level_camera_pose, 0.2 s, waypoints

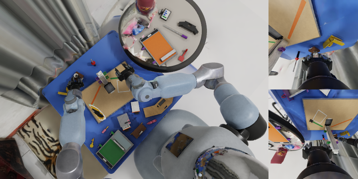R -80 1128 302, -41 71 57, -81 0 -59, 39. L -348 1259 276, -19 71 68, -96 0 -27, 26. Camera 1304, 0 99 15, 100 0 0
R480782325459571557419500441039 L413815319481571568404500473026

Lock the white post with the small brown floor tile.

L417811314480570569403495477000
